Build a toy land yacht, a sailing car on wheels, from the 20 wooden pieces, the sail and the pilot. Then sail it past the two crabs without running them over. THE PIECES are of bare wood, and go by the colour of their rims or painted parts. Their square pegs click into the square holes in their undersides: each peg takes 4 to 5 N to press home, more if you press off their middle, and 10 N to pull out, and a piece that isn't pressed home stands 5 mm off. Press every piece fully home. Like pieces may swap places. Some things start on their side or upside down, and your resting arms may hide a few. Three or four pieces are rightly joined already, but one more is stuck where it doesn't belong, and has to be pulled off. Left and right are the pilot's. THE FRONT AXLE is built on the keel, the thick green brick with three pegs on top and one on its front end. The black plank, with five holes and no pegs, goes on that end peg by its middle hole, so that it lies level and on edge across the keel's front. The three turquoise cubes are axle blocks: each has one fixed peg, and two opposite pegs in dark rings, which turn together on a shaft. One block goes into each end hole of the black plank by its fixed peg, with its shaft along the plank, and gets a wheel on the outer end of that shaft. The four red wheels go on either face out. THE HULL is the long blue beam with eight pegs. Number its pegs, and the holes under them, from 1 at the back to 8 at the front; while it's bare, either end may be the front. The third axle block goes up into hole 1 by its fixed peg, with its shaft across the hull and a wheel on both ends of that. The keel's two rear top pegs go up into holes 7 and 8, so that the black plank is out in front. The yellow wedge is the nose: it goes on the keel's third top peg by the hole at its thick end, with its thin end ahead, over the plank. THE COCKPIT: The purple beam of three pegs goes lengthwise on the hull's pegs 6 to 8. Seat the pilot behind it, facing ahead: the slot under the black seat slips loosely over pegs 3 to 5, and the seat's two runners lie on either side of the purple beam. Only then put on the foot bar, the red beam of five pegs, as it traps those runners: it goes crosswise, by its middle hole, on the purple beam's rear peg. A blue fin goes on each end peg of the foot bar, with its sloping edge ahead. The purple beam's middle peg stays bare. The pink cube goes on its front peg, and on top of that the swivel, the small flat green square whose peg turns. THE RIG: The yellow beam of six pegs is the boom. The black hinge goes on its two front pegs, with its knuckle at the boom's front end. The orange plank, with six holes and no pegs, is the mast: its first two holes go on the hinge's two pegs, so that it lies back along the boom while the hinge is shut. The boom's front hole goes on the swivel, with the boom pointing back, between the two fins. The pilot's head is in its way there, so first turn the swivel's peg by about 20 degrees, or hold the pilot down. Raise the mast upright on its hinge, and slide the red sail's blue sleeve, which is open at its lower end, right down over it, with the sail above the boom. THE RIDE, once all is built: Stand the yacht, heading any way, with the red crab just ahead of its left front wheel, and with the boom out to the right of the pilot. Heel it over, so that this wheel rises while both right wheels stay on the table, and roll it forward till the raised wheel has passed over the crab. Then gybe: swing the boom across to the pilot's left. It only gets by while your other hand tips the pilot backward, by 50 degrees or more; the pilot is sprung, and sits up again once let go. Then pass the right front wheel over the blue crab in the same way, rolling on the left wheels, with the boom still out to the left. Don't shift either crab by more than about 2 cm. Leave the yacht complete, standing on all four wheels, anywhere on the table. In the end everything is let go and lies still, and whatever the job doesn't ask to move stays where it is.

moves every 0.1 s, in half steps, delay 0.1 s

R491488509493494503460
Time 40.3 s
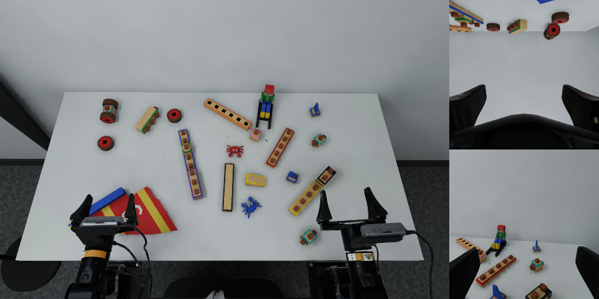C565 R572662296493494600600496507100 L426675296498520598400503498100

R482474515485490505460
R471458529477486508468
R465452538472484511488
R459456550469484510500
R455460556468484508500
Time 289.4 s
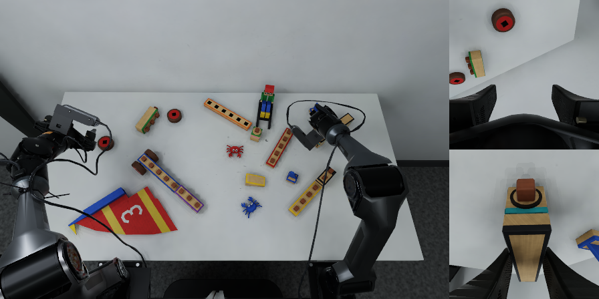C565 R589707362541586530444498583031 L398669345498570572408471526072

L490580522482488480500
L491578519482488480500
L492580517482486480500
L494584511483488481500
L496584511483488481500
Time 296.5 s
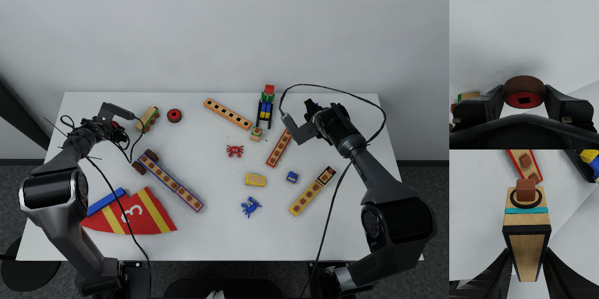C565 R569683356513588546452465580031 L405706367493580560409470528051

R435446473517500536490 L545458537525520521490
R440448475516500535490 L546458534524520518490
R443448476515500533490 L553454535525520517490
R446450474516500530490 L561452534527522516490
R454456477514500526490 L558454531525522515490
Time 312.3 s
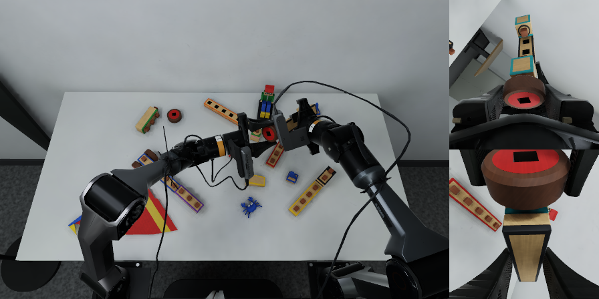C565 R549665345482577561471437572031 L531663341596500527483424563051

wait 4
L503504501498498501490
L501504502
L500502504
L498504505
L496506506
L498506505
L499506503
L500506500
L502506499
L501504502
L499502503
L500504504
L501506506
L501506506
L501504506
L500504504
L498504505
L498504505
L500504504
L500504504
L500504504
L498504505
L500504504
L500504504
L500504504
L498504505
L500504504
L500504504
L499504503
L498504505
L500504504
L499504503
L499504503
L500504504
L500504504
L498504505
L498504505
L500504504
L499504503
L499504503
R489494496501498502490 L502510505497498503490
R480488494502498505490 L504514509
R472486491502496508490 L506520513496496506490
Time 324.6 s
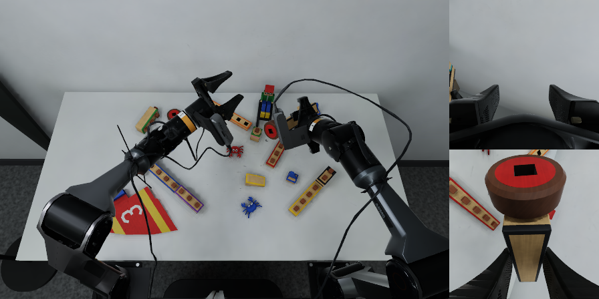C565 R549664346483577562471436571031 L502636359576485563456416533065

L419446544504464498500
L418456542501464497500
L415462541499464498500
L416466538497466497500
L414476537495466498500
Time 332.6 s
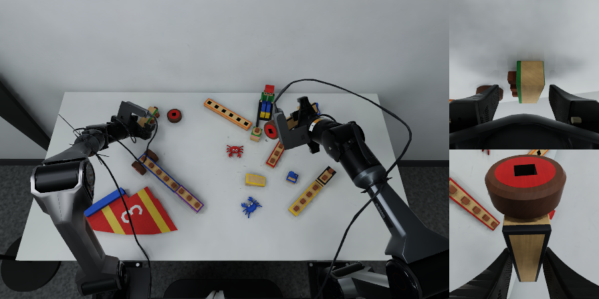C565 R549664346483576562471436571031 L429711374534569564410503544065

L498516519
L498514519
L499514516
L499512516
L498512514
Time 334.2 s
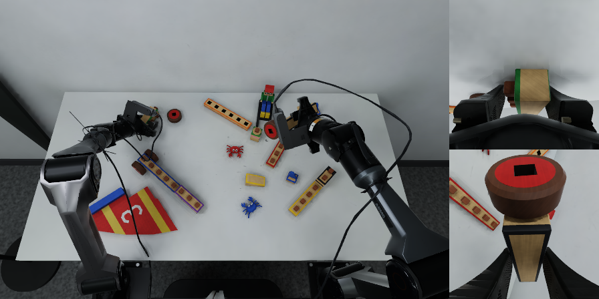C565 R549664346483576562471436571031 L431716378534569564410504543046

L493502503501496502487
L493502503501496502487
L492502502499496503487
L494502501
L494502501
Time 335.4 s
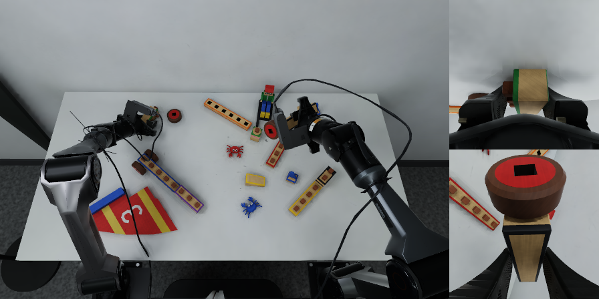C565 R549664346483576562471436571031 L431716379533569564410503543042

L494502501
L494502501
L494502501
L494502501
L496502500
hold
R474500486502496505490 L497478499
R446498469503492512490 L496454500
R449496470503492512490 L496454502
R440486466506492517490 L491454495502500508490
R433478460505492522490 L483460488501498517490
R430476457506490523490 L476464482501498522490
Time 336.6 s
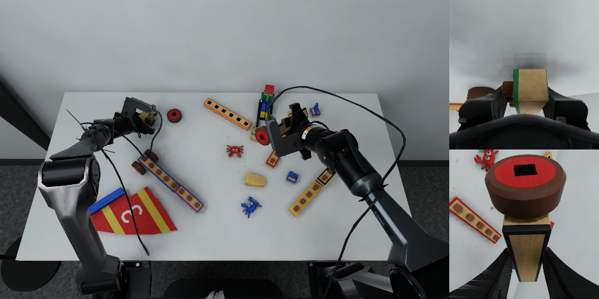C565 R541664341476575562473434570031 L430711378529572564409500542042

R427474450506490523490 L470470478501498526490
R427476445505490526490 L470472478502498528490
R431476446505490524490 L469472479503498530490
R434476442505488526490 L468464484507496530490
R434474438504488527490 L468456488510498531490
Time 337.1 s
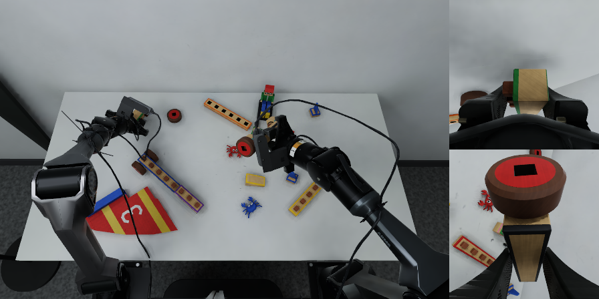C565 R528661331461568562479428566031 L423705374514575564410482540042

R439474438502488528490 L470454492512498527490
R442474436500490529490 L473446495517498527490
R442474432500488529490 L477440497519500527490
R445476433499488527490 L482438499521500526490
R450476428497488528490 L487428501524504524490
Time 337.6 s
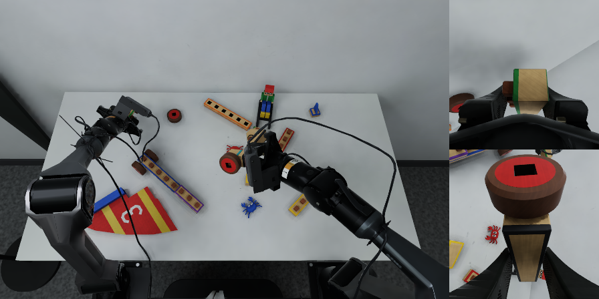C565 R516658318445560558486425565031 L418696373499570571416460537042

R453476425496488530490 L495420502529506524490
R460478437496490526490 L499430503524506520490
R462482451497492521490 L508424503528510518490
R464484459498494519490 L516418501532514518490
R471486471500494513490 L516428501528512514490
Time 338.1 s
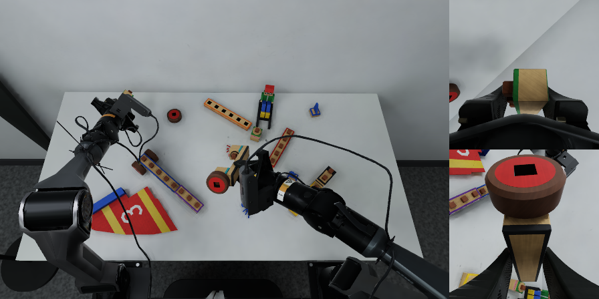C565 R508656306432553552494426567031 L418683374492557582425442533042

R484488483502496508490 L527426501529516511490
R492488493502498505490 L536422497530518508490
R496490495 L535430495527516507490
R498490496 L544428491527520507490
R498490495 L551428486527524505490
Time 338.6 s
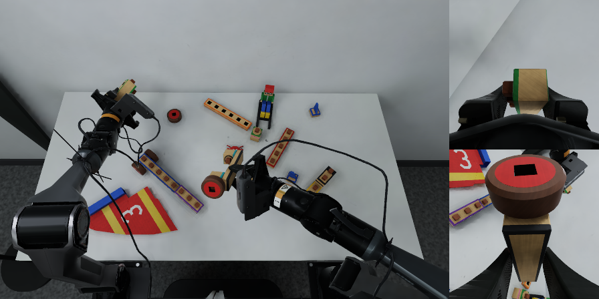C565 R506656303430550551496427568031 L423671374498540592435430529042

R498490495 L548436485524522504490
R497490497 L557438481524526504490
R497490497 L561438474523528503490
R497490497 L558444473521526502490
R497490497 L565448468518528501490
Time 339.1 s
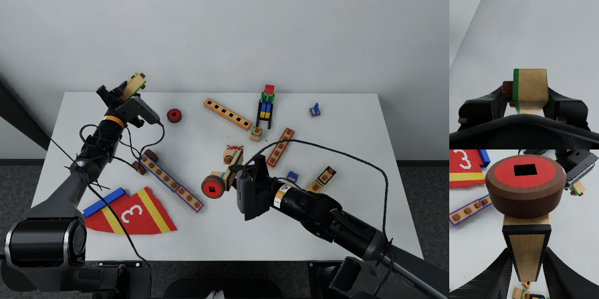C565 R506656303430550551496427568031 L433660371513526596443423529042

R497490497 L569452464517530499490
R497490497 L563458465515530500490
R498492496 L566462457513532499490
R498494496 L570466451511534499490
R498494496 L565470450508532498490
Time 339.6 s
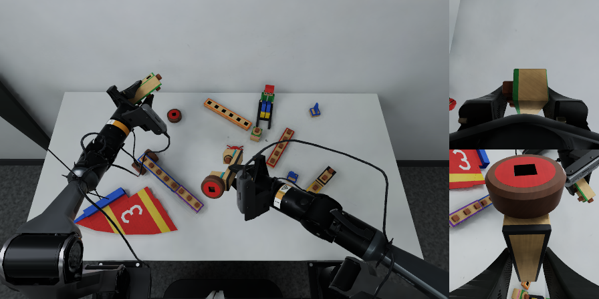C565 R505655303430550551497426568031 L445652365533517593450420533042

R498496496 L567476445506532499490
R499496498 L567482441504534500490
R499496498 L563486440504532500490
L561490437502532499490
L561494432500534500490
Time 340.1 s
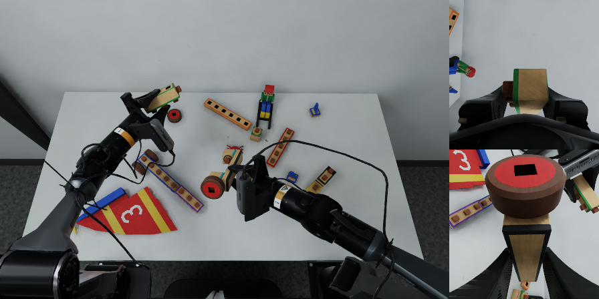C565 R505655303429550551496426567031 L458649355553515584459418540042

R499496498 L555496433498532501490
R499496498 L554502429495532502490
L551508424493532503490
L546510428492530502490
L543514425490530502490
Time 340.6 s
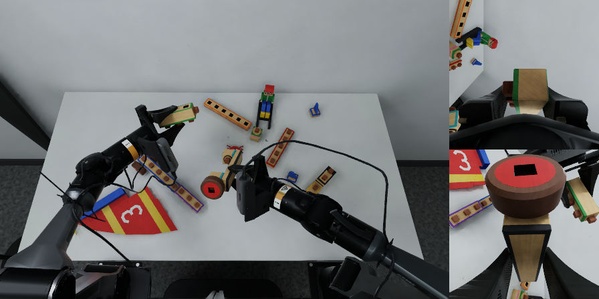C565 R505655303429549551496426567031 L469650342570518569471419551042

L539518423489530505490
L536520424487530506490
L534518430487526506490
L530516440489520505490
L526514451491514504490
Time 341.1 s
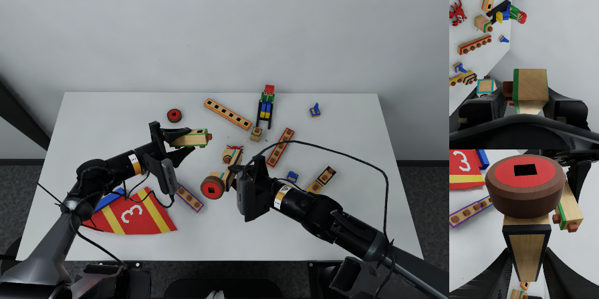C565 R505654303429549551496426567031 L477653328582526551487422561042

L519510460493512503490
L515508469494508501490
L515502480496504500490
L516498486
L516496493
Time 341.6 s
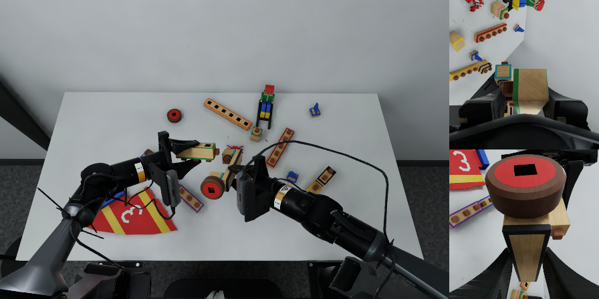C565 R505654303429549551497426567031 L482655322585530543494424565042

L513496499
L512496501
L511494504
L505492506499494498490
L499492507499494498490
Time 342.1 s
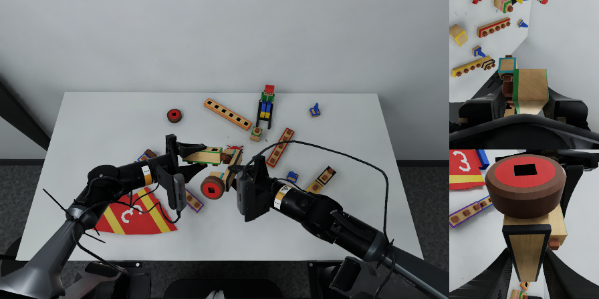C565 R505654303429549551497426567031 L485655320586531541496425566042

L495492509501494497490
L495490509501494497490
L495492509
L495492509
L495492509
L495492509
L495492509
L497492508
L498494505
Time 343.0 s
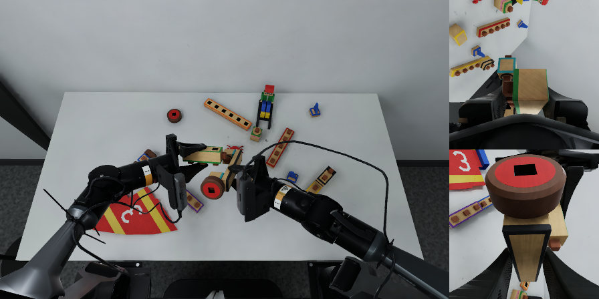C565 R505654303429549551497426567031 L485655320585531542495425566042

L499496503
L499496503
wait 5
L501508493502502499490
L503518483
L504528476501504497490
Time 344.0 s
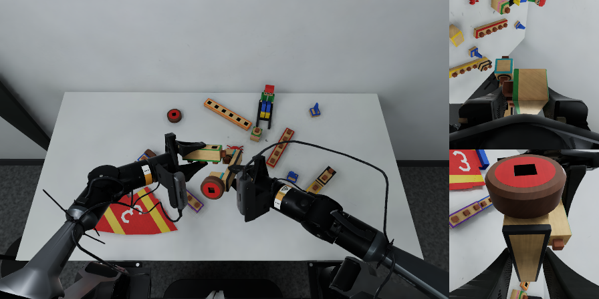C565 R505654303429549551497426567031 L485655320585530543493424565042

L505534472
L505528478
L505522478499504498490
L506518480
L505518478498506496490
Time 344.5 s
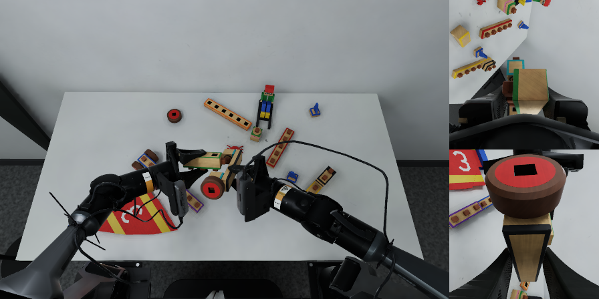C565 R505654303429549551497426567031 L485659317585529543493424565042

L505518478498506496490
L505514482499506498490
L507510486
L508508488
L512506488
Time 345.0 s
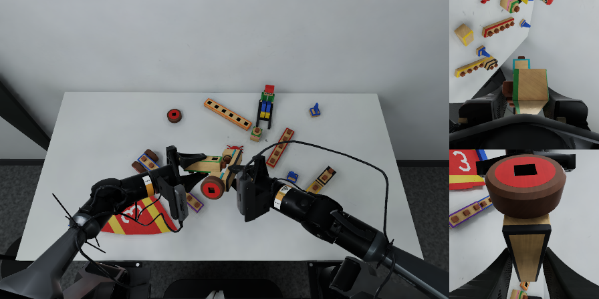C565 R505654303429549551497426567031 L485661316586528543493424565042

L512506488
L509508491
L504508494
L502508495
L502508495
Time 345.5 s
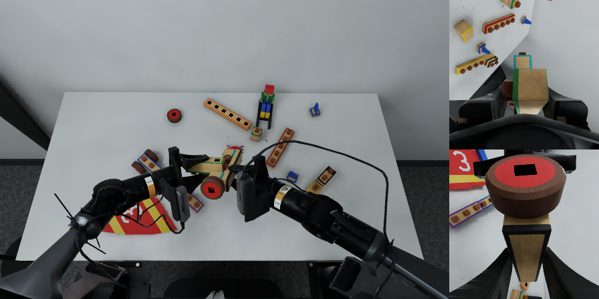C565 R505654303429549551497426567031 L487661315587528541493424565042

L502508495
L502508495
L502508495
L502508495
L500508496
L500508496
L500508496
L500508496
L500508496
L500508496
L501506497
L501504497
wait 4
L500504500
L500506500
L500506500
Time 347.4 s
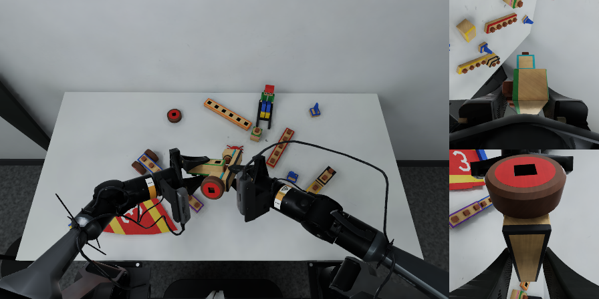C565 R505654303429549551497426567031 L487662314587528541494425565042

L500504500
L500504500
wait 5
L501502502
L503502501498500496490
hold
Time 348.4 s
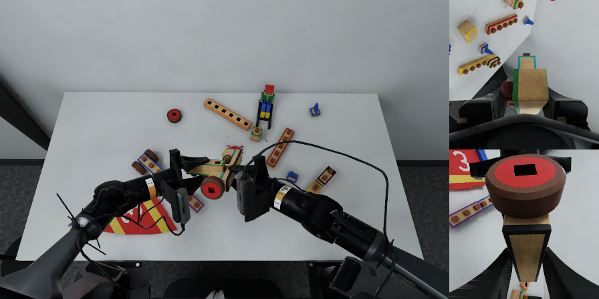C565 R505654303429549551497426567031 L487662314587528541494425565042

hold
L504498498
L503496497
L503498497
L503498497
L503496497
L503498497
L503498497
L503498497
L503498497
L503498497
L501498497
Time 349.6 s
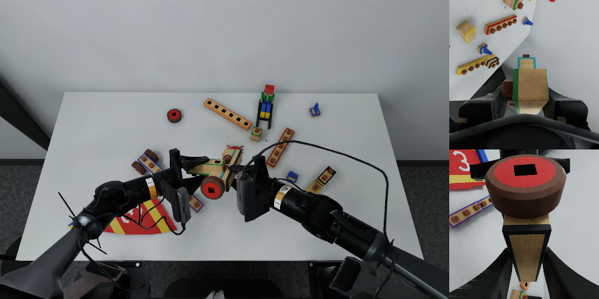C565 R505654303429549551497426567031 L487663315587527542492425566042

hold
hold
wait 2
L500498500
L502498499499502503490
hold
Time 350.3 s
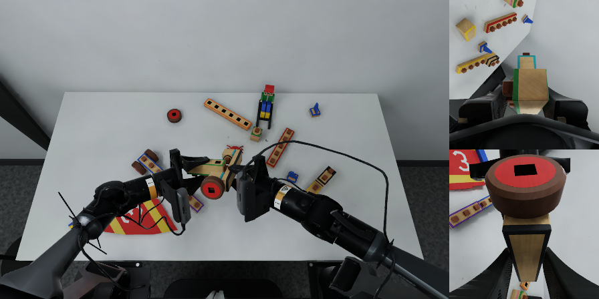C565 R505654303429549551497426567031 L487662314587527541492425566042

hold
L501494502
L502492504
L501494502
L501496502
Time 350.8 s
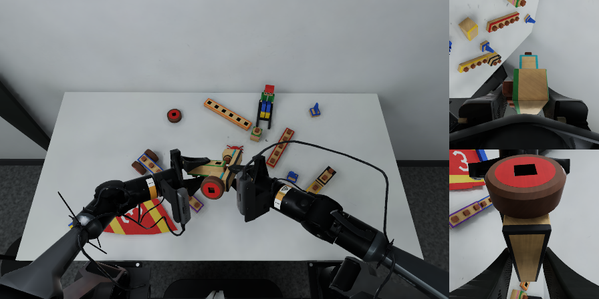C565 R505654303429549551497426567031 L488663314587528540493426567042

L501496502
L501496502
L501496502
L501496502
L501496502
L499496503
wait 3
L500496500
L499494503504498498490
L499496503
L498496501
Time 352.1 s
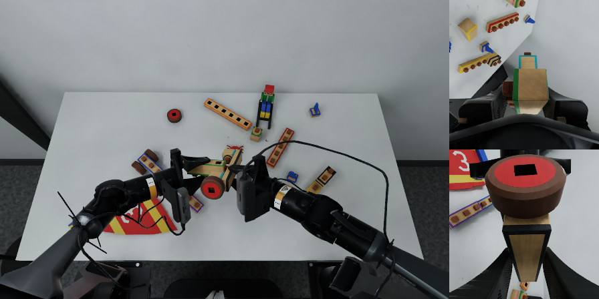C565 R505654303429549551497426567031 L488662314587528540494425566042

hold
hold
hold
hold
hold
hold
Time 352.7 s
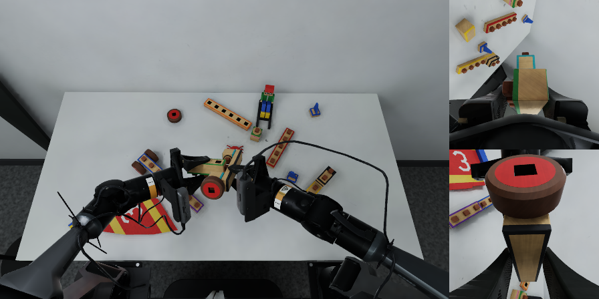C565 R505654303429549551497426567031 L487662314587527541493424565042

hold
hold
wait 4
L500502500498498501490
hold
hold
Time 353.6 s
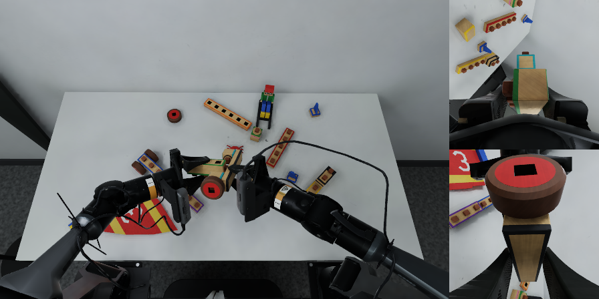C565 R505654303429549551497426567031 L487662314587527541493424565042

hold
hold
hold
hold
hold
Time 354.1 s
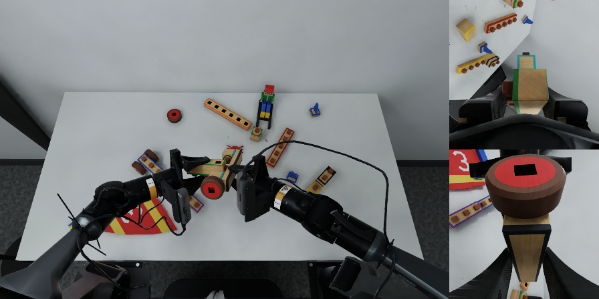C565 R505654303429549551497426567031 L487662314587528541493425566042

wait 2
L502500499
hold
L504500500
L504500500
L506498499
L505498498500504500490
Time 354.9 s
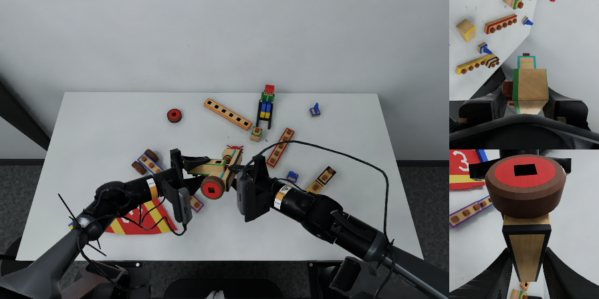C565 R505654303429549551497426567031 L488662314586528542492425566042

L507496497
L507494497
L507494497
L507494497504506500490
L507494497504506500490
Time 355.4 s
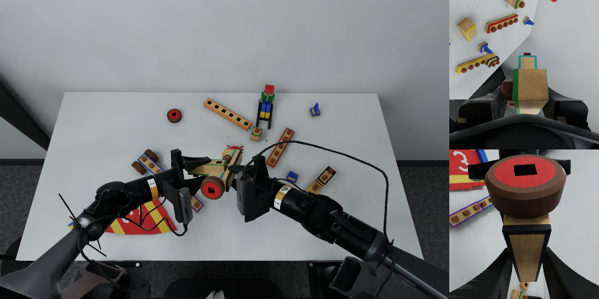C565 R505654303429549551496426567031 L488662314586528542492426567042

L505494498504504500490
L505494498504504500490
L505494498504504500490
L505494498504504500490
L505494498504504500490
L505494498504504500490
L505494498
L504494498
L504496498
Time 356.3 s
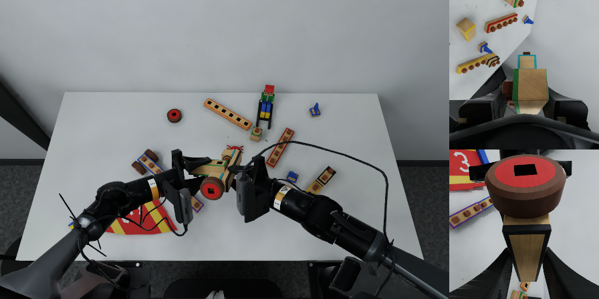C565 R505654302429549550496426567031 L488662314587528541493425566042

L504496498
L504496498
L502496499
L502496499
L502496499
L502496499
L502496499
L502496499
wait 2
R497500499 L510492493501504497490
R491498495499500503490 L517484488502506499490
R487498495 L523478483503508497490
R485498496499498503490 L529476476504510494490
R481496491500494504490 L531472471505516491490
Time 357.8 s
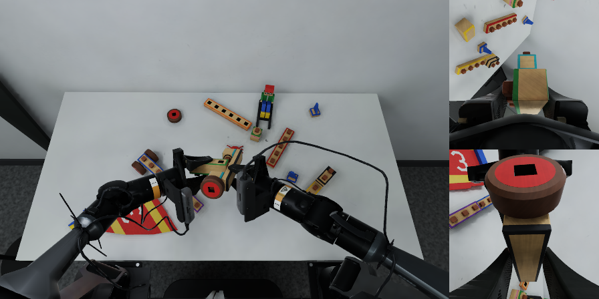C565 R505654303429549552497425566031 L489662314586529542493425566042

R477496488498494505490 L533470467507522486490
R478494490498494505490 L531468466507518486490
R478494490498496505490 L531468466505514487490
R480496494498498505490 L527470468503510492490
R479496492496498506490 L526468466502510495490
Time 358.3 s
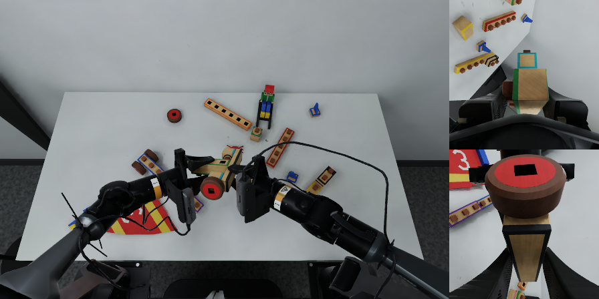C565 R505654303429549551495424565031 L490661314586528542493424565042

R479496492495498509490 L524468467503516497490
R479498492495498509490 L525470469505522496490
R480498494496496506490 L526470470505520491490
R480498494496496506490 L528472470505518487490
R485500496497498503490 L521480475503514488490
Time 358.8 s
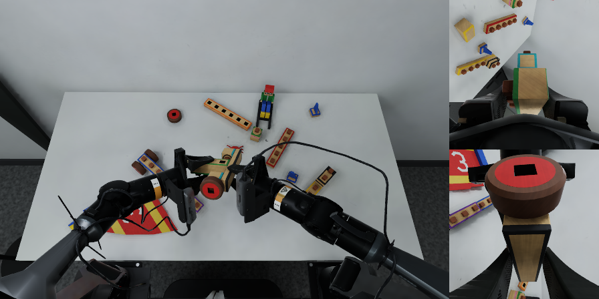C565 R505653303429548551497425566031 L490661314585530542494424565043

R488502497 L517486479502512490490
R489502496 L514490483501510493490
R492504497496500502490 L510492484499508494490
R493504499 L511494486499506494490
R496504500 L508498488500506496490
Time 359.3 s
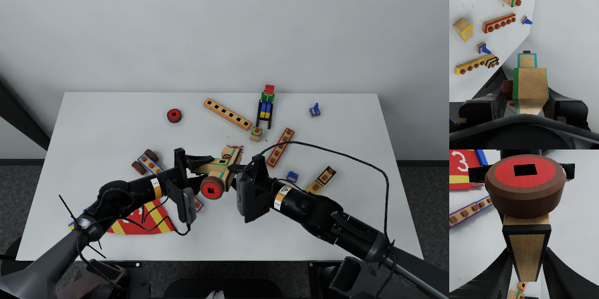C565 R505653303429548551496424565031 L490660314586529542494424565042

R497506499 L503502492498504496490
R500506500497502499490 L500504496497502499490
R499506498 L500504496
R499506498 L502504495
R499506498 L502502495
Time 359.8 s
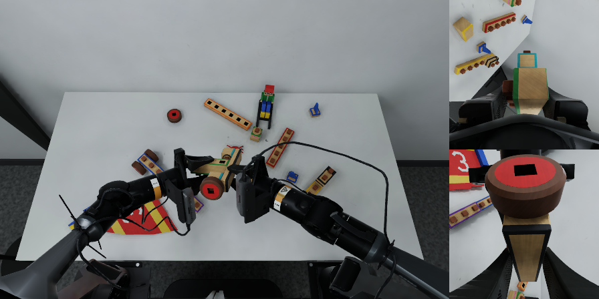C565 R505653302429548551496424565031 L490661314586529542494424565042

R499506498 L502502495
R499506498 L502502495
R499506498 L502502495
R499506498 L502502495
R499506498 L500504496
R497506499 L501502497
R497506499 L501502497
R500504500 L501502497
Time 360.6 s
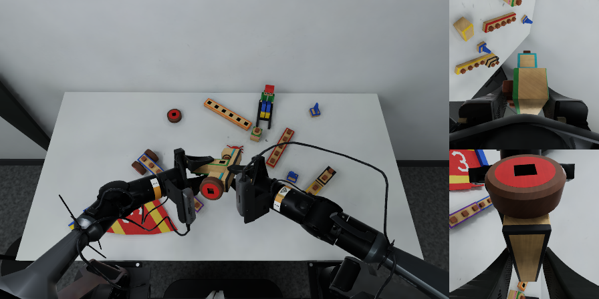C565 R505653302429548551496424565031 L490661314586529542494424565042

R500504500 L501502497
R497506499 L501502497
R500506500 L501502497
R500506500 L501502497
R500506500 L501502497
R500504500
R498506501
R500504500
R500504500
R500506500
R498504501
R498504501
R500504500
R498504501
R498504501
hold
R501504502498500501523 L501496502501498497490
R503504503498502501523 L501492502
